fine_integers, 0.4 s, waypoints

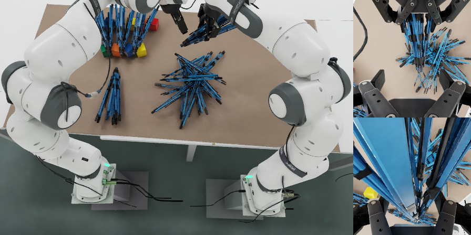R 545 -71 270, -10 20 -97, -91 -42 0, 67. L 514 25 347, 14 -29 -95, -91 -42 0, 88. Camera -188 -4 1097, 38 2 -93, 7 -100 0
54462,-7094,27015,-25348,16168,2920,6687,51391,2533,34749,24831,-15792,4050,8759

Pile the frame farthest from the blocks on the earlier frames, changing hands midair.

55434,-5993,26891,-25009,16261,3222,2705,52478,88,28484,24569,-15987,4158,8760
